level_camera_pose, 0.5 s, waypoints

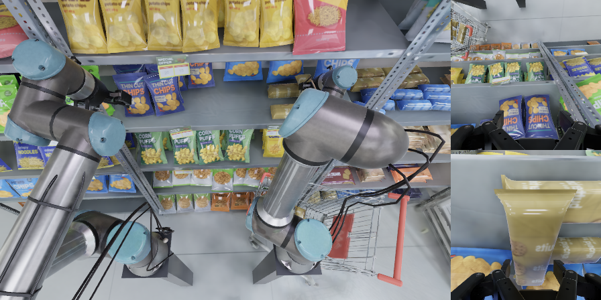R 388 784 828, -3 77 64, -100 0 -5, 70. L -343 569 521, 1 89 45, -100 1 1, 88. Camera 877, 1 85 53, 100 -1 0
R597696457497577564400500495070 L414642380501589545400501501088

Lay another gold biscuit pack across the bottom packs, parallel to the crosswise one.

R597693437489580559402500481088
